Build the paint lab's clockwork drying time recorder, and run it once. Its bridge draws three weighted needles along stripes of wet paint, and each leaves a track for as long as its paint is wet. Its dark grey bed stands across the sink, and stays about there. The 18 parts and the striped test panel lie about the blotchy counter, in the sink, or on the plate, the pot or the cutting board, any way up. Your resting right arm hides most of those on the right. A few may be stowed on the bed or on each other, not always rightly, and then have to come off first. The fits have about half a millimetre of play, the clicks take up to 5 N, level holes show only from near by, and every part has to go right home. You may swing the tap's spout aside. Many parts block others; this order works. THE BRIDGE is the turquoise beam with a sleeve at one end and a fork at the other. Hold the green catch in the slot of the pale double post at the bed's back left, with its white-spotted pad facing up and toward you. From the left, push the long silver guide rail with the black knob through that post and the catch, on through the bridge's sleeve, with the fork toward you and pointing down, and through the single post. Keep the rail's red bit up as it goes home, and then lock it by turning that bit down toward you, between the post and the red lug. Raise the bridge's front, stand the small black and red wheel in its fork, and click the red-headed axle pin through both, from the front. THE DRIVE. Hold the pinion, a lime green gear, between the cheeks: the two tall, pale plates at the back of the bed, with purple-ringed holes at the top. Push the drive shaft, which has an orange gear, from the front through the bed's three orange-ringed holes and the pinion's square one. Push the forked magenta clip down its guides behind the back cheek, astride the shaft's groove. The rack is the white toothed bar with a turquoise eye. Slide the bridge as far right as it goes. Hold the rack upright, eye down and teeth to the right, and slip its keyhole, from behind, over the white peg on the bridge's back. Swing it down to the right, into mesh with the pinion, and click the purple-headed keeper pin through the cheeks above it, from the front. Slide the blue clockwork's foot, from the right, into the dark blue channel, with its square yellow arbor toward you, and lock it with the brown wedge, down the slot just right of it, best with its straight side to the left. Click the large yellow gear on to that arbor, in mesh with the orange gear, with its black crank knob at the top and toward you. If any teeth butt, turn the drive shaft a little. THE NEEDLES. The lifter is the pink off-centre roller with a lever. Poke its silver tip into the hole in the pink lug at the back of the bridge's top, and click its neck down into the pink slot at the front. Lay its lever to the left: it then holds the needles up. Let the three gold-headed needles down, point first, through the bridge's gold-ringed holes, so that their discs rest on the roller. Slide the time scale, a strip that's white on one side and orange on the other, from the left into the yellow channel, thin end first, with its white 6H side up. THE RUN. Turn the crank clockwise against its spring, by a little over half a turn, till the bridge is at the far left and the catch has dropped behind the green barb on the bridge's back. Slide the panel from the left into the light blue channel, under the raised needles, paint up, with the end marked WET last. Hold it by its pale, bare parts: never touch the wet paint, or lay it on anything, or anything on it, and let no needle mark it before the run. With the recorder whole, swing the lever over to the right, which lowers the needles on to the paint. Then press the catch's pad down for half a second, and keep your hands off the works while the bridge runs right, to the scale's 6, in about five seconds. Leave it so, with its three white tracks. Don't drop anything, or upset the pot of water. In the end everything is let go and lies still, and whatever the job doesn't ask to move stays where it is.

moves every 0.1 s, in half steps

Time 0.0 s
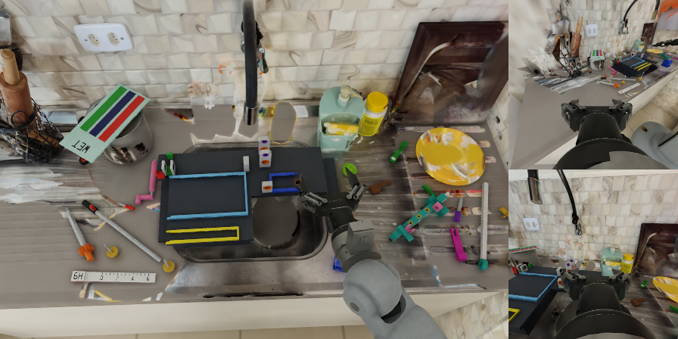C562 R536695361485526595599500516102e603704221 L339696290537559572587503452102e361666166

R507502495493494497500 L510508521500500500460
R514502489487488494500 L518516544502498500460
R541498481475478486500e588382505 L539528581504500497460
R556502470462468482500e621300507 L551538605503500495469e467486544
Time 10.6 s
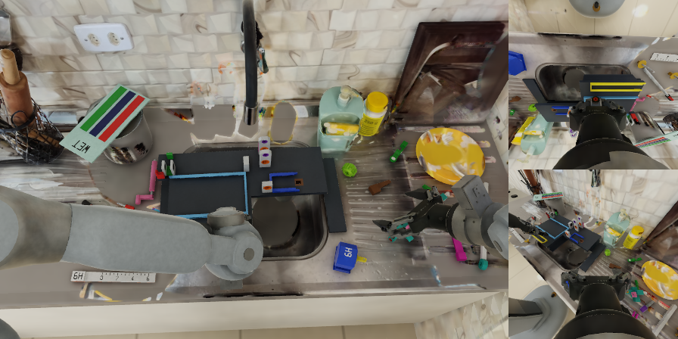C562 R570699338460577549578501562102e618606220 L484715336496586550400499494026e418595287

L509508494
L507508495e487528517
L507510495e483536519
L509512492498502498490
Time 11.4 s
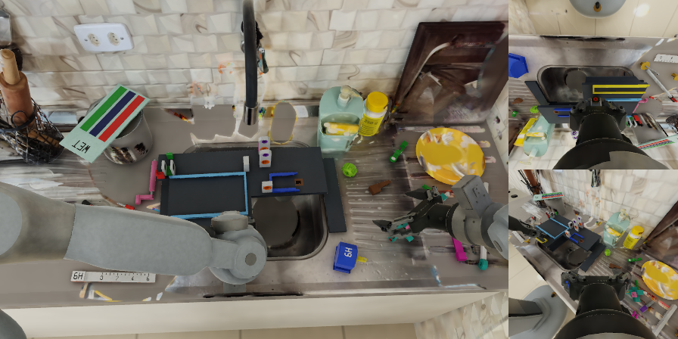C562 R570699338460577549578501562102e618606220 L486717335497586550400499495026e416600291

L501504496
L502502498
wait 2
L500504500
L500506500
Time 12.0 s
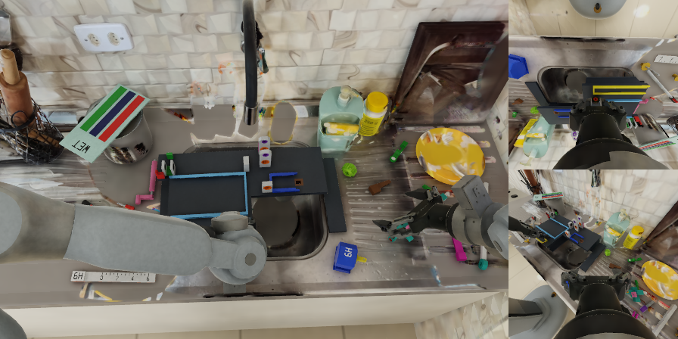C562 R570699338460577549578501562102e618606220 L486717335497587550400499495026e415602291

L500508500
L500508500e484532513
L500504500e484530513
hold
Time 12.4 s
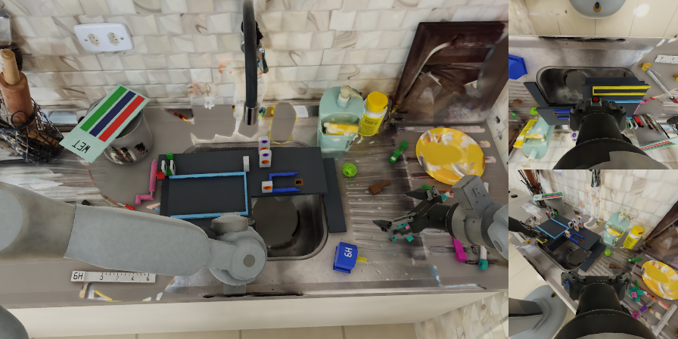C562 R570699338460577549578501562102e618606220 L486718335497586550400499495026e414605293

L500500500
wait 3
L500500500500500500518
L500500500500500500518
L500500500500500500515
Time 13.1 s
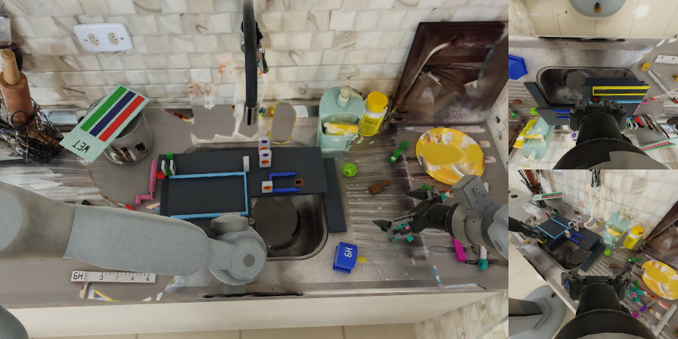C562 R570699338460577549578501562102e618606220 L486718335497586550400499495040e413605293

L500500500500500500505
hold
hold
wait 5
L500500500500500500460
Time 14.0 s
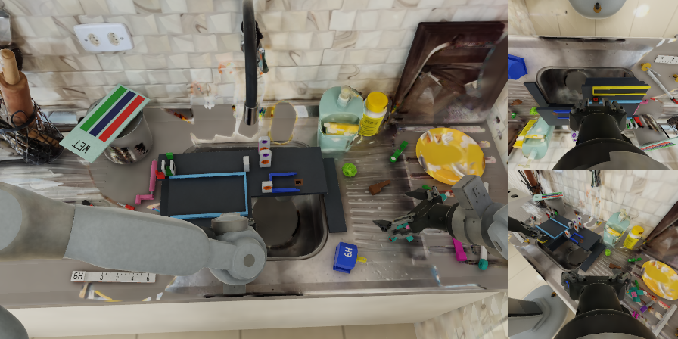C562 R570699338460577549578501562102e618606220 L486718335497586550400499495037e413605293

L500500500500500500460
L500500500500500500469
L500500500500500500474
L500500500500500500474
L500500500500500500474
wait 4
L496498501
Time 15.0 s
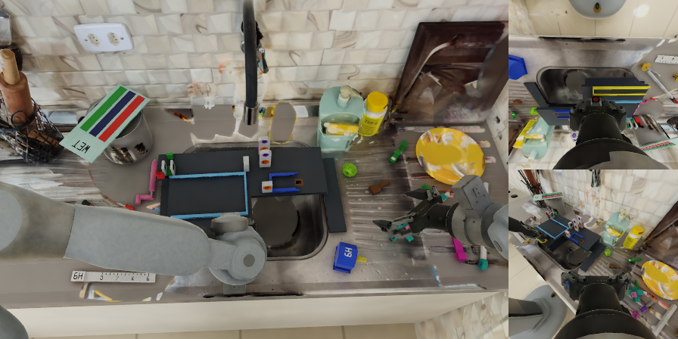C562 R570699338460577549578501562102e618606220 L486718335497587550400499495026e413605293

L492496499
L492498499
L494502499e485520507
L496504499e487520506
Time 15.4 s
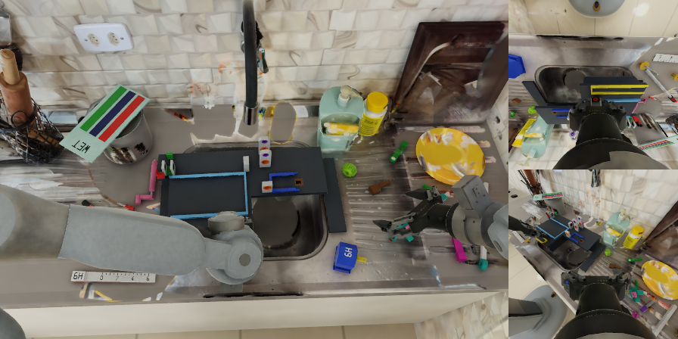C562 R570699338460577549578501562102e618606220 L484718336497586550400499495026e411607293

L501506494
L503500495
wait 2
L502500498500500500518
L500500498500500500518
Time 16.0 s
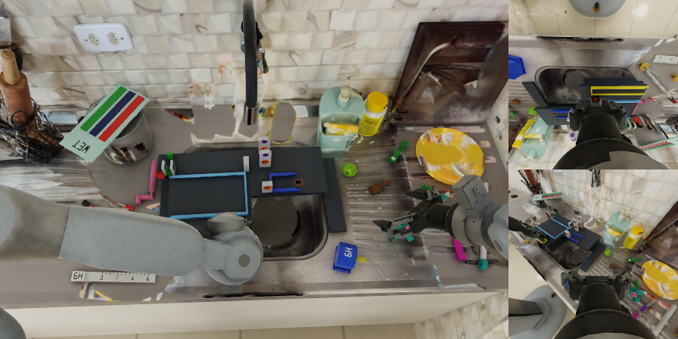C562 R570699338460577549578501562102e618606220 L484718335497586550400499495033e410608293

L500500498500500500516
L500500500500500500505
hold
hold
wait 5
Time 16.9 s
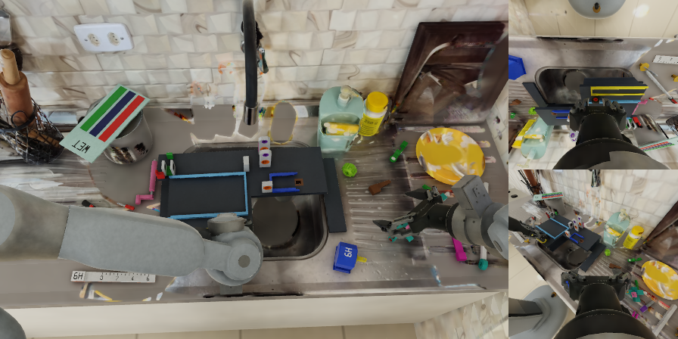C562 R570699338460577549578501562102e618606220 L484718335497586550400499495043e410607293

R504502499502506500460 L501490494
R506506501502512500460 L502480487
R512514500500524500460e490480492 L498464478500496498500
R518520501500538500460e488476492 L491454473499492494500
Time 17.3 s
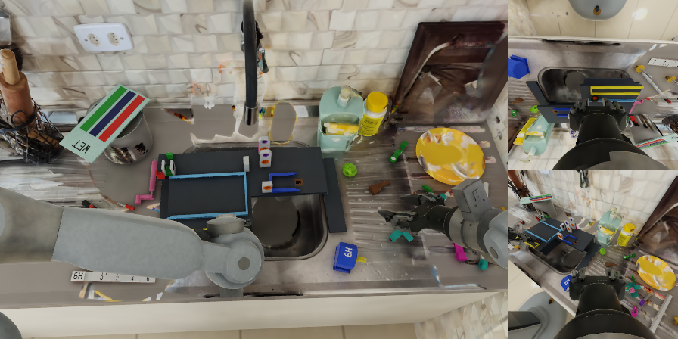C562 R573700340468577556587500550055e617605218 L484713332496587550400500493043e408606291

R526530497502550498471 L468462481495476483500
R528534497502558500484 L443476490491460471500
R524536496502560502500 L428486496490450465500
R522536498502560502500e520538521 L426492495489446461500
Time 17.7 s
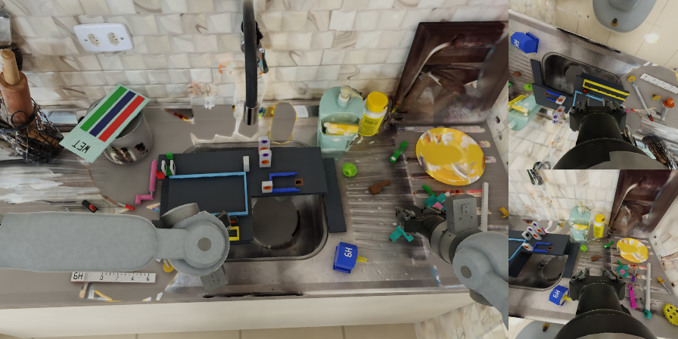C562 R583706341498575566600497506033e619608218 L472708330501590544409519462043e390608285

R518536499503560504500e527562536 L424494495487446462500
R520536500502560502500 L424494497487446462500
R518538501503560504500 L425492499489444461500
R519538503503560506500 L425492499489444461500
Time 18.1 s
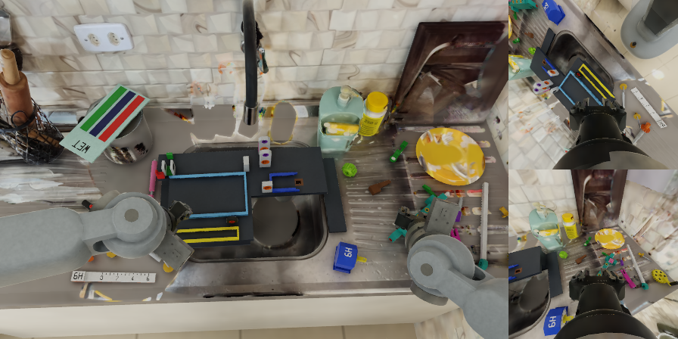C562 R591713342528573562591499460033e623621230 L456706330510592538441536428043e368618271

R523540502503562504500 L425492499487446462500
R530536507502560498500 L423492499487446462500
R526532508499550496500 L421490504489444461500
R523528506502544498500 L421490504489444461500e455470394
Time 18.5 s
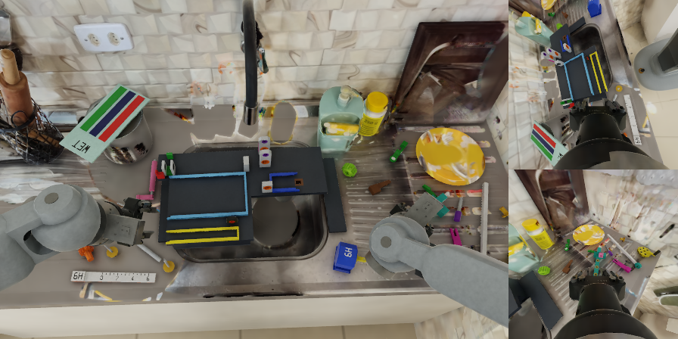C562 R597719342551573546566500425033e616616252 L442705329523591535486539409043e353626252

R516516507502530500500e481510552 L416490507489442463500
R509512505500516500500e493518528 L412492507490442465500
R505506503500508500500 L414492505488444466500
L416490505488444464500
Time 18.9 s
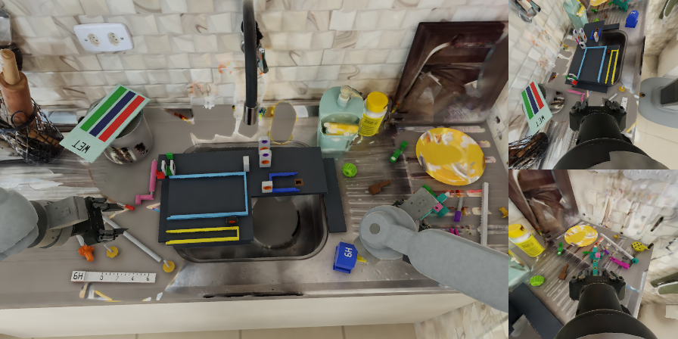C562 R599721342556572540558500418033e613618259 L426702330532587538533528410043e347622232

L416492505489442463500
Re507512495 L416492505489442463500
Re507514495 L423494503490450467500
L432496504491456469500
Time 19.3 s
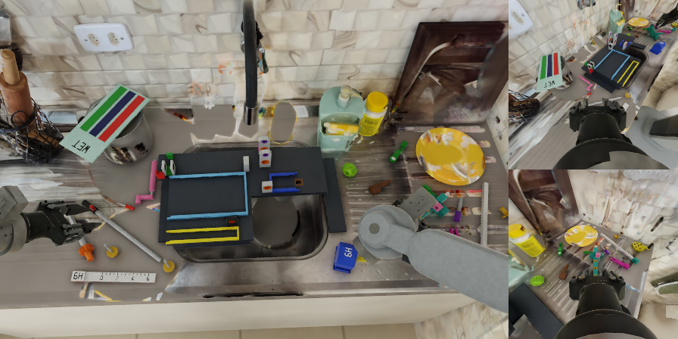C562 R599721342556572540558500418033e614619258 L411700330538581545570507429043e345622217

L454498502494468479500e506478466
L468500504496480489500e513454483
L484502499497492496500
L494504499
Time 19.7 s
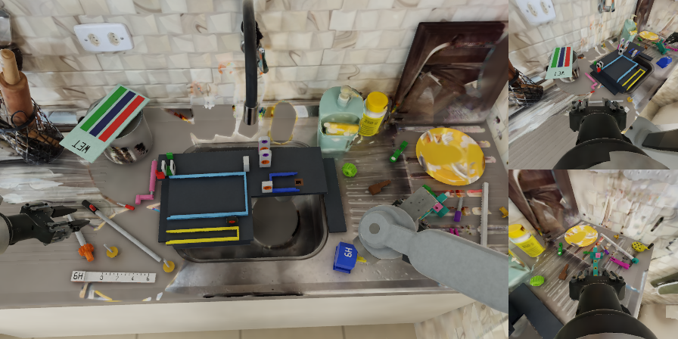C562 R599721342556572540558500418033e614619258 L406700331538579548579500438043e346618213

hold
hold
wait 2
R509510505
R518520511502500500500
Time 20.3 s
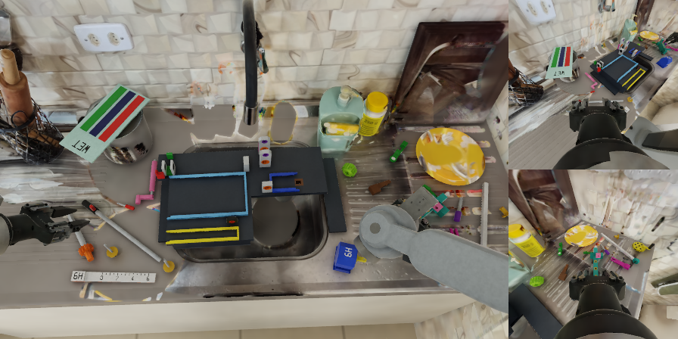C562 R600722343556572541558501418033e614620259 L406700331538579548579500438043e346618213

R527530516502500498500
R531536515
R529532513502500498500
R518518509
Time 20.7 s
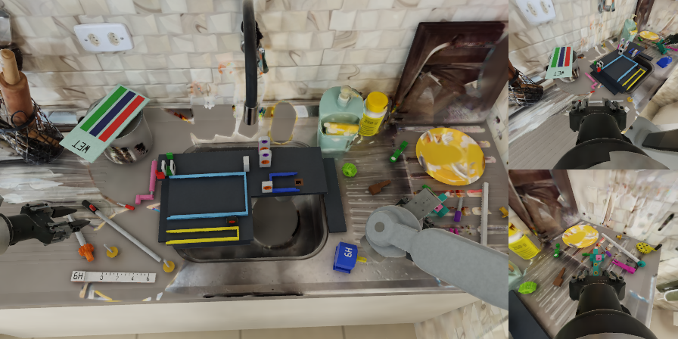C562 R605728347557571542558501419033e614622260 L406700331538579548579500438043e346618213

R513516506e504520501
R514516510e506522501
R513518506
R509512506
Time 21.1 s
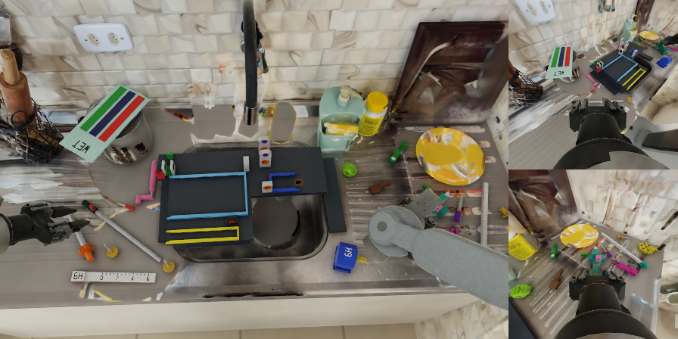C562 R608731348557571541558501419033e615625260 L406700331538579548579500438043e346618213

R507508507
R507508507
R507510507
R507512507
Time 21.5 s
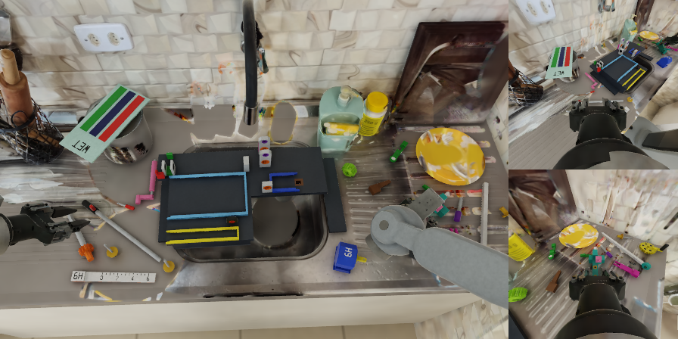C562 R610733349557571542558501418033e615626260 L406700331538579548579500438043e346618213

R503506504e502514500
Re504510499
hold
hold
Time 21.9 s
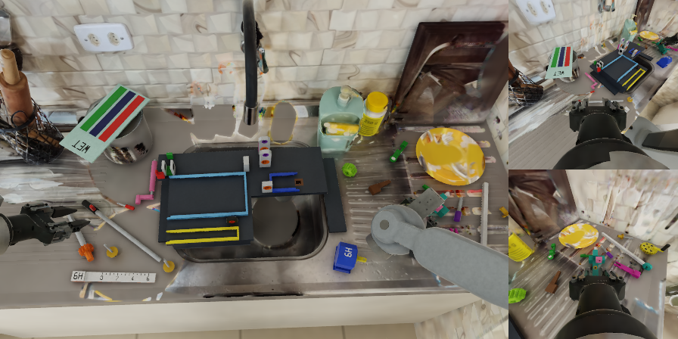C562 R610733350557571542558501419033e615627260 L406700331538579548579500438043e346618213

hold
R498502500500500500468
R498502500500500500468
R498500500500500500479
